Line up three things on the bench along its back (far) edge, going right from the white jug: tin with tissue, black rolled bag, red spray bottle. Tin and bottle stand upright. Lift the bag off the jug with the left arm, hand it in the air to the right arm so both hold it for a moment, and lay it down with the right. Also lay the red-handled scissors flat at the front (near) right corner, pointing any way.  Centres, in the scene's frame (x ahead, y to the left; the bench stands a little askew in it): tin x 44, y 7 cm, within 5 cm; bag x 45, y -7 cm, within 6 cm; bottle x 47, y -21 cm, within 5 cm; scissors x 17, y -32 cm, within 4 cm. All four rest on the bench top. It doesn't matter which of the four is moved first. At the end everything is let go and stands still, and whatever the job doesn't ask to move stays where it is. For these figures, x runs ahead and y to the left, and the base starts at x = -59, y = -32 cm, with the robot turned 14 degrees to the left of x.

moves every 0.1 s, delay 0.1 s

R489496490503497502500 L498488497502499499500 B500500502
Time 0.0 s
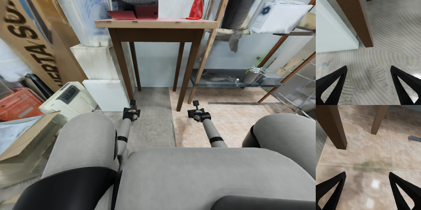C546 R585660381511568573598482502089e575605263 L443659381485566573597522500090e455604264

R477492481506494504500 L495478494503497498500
R475494475506494504500 L492475492503497498500
R472499472504493504500 L490478490502496498500
R469495473505492505500 L491478488502496498500e506506486
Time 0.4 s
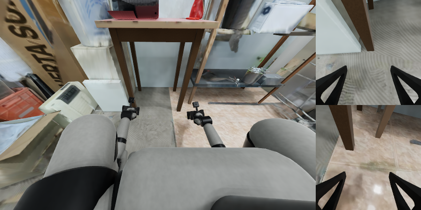C546 R578656375505562578599485506089e576607255 L442649381485563576598519503090e455605262

R472493476506493505500 L492478490503496498500e508506488
R472494474506493505500 L494479491503497497500
R470494473506492505500 L496479490502497496500
R471494475505492505500 L495477491502497497500
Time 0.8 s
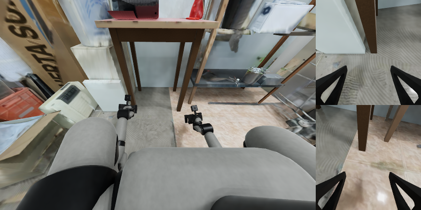C546 R567651365492553585598490515089e576608241 L439638377483559579598516509090e456607257

R472495475505493505500 L496477492503497497500
R471492474506493505500 L495477491503497496500
R470493474506493505500 L494478491503497497500
R471494474506492505500 L494477492503496497500e512504497
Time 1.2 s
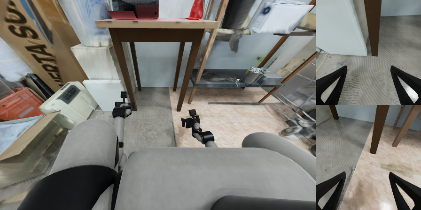C546 R557648355482544588597494523089e577607230 L437627375482556581598512513090e458608255

R471493474506492504500 L495476491503496496500e513504498
R472492475505493504500 L494477492503497497500
R471492474505493504500 L494477492503497497500
R472492474506493504500 L496478491502497496500
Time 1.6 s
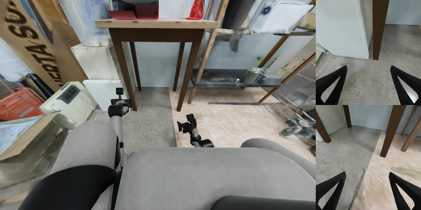C546 R547644346472535589595497531089e578605221 L435616372481552583598507518090e460609255

R473493476506493504500 L496478492503497497500
R483497484503495503500e515492495 L497487495502498498500
R486496488502496502500e519492500 L497491495501498498500
R487494489503496502500 L496491495
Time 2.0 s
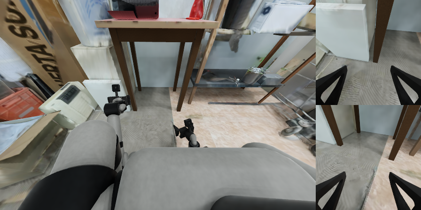C546 R540643339465529589593499537089e579603216 L434610371480550584598504521090e462609255

R486494489503496502500 L496488495501498498500
R488495490503497502500 L498491496
R489497491502497502500e513494503 L498492498501499498500
R491498492501498501500e516493506 L498493498
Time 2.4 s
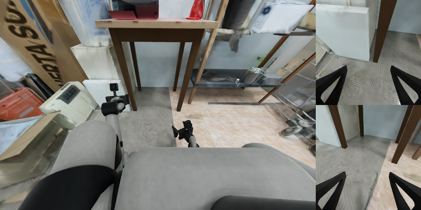C546 R535640335460524589591500541089e583601216 L433606369479550584597502523090e463609255

R493498494501498501500 L498493498501499499500
R494497496 L499493498
R492498494501498501500 L499494498501499499500
R493498494501498501500e509496504 L499494498
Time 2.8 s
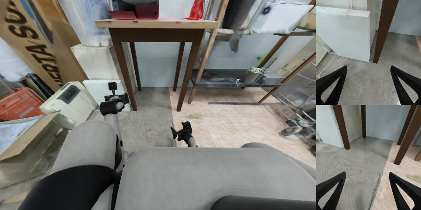C546 R534639334459522589591500542089e586600217 L432604369479549585597501523090e463609256

R495499496e509496505 L499496498
R497501498 L498498499
hold
hold
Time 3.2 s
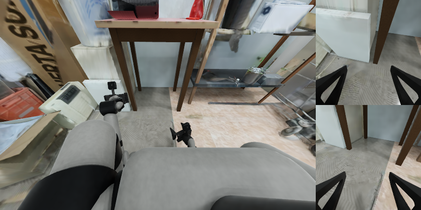C546 R532639333458521588590499543089e588599217 L432603368479548585597501524090e463609256

hold
hold
hold
hold
R499492500e500493500 L500493500e501493500
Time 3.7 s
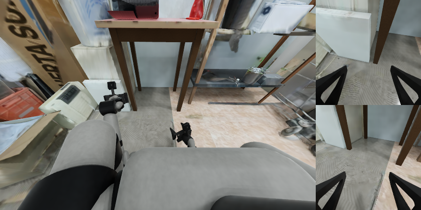C546 R532639333458521588590500543089e588598218 L432603368479549585597501524090e463608256

R500485500e500486500 L500486500e501486499
R500480500e500480500 L500480499e501481499
R500478500e500479500 L499478499e501479499
R500478500e500478500 L500478500e501478499
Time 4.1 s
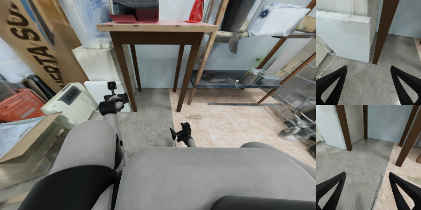C546 R532639333458521588590500543089e588599218 L432603368480549585597500523090e463609256

R500477500e500478500 L499478500e500478499
R500478500e500478500 L498478499e500478499
R500478501e500478500 L499478499e500479499
R500478500e500478500 L499479499e500479499
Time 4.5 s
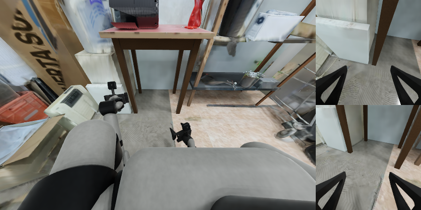C546 R532639333458521588590500543089e588599218 L432603368480549585597499523090e464609256

R500478500e500478500 L499479499e500479499
R500478500e500478500 L499478499e500478499
R500477500e500478500 L499478499e500478499
R500478500e500478500 L498479499e500478499
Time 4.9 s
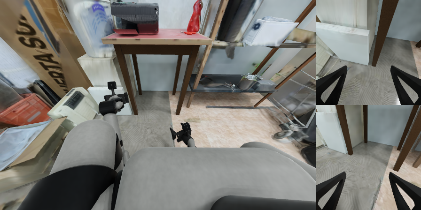C546 R532639333458521588590500543089e588599218 L432603368480549585597499523090e464609256

R500478500e500478500 L498479499e500478499
R500477500e500478500 L499478499e500478499
R500477500e500478500 L499478499e500478499
R500478500e500478500 L498479499e500479499
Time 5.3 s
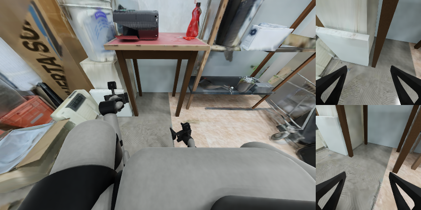C546 R532639333458521588590500543089e588599218 L432603368480549585597499523090e464609256

R500478500e500479500 L499479499e500479499
R500478500e500479500 L499479499e500478499
R500477500e499478500 L498478499e500478499
R499477500e499478500 L498478499e500478499
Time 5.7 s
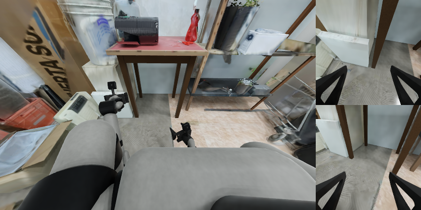C546 R532639333458521588590500543089e588599218 L432603368480549585597499523090e464609256

R500477500e499478500 L499478499e500478499
R500477500e500479500 L499479499e500479499
R500478500e500479500 L498479499e500479499
R500479500e499478500 L499479499e500478499
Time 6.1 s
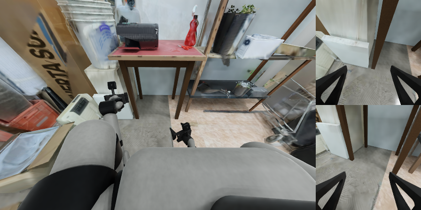C546 R532639333458521588590500543089e588599218 L432603368480549585597499523090e464609256

R500478500e499478500 L499478499e500478499
R500477500e500478500 L498478499e500478499
R500477500e500478500 L498478499e500478499
R499477501e499478500 L499479499e500478499
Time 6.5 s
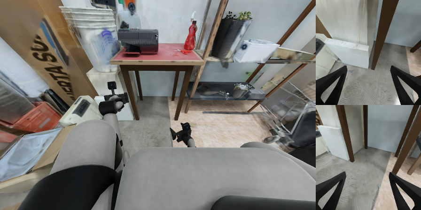C546 R532639333458521588590500543089e588599218 L432603368480549585597499523090e464609256

R500477501e499479500 L499479499e500478499
R500477500e500478500 L499478499e500479499
R500478500e500478500 L499478500e500478499
R500478500e499479500 L499478499e500478499
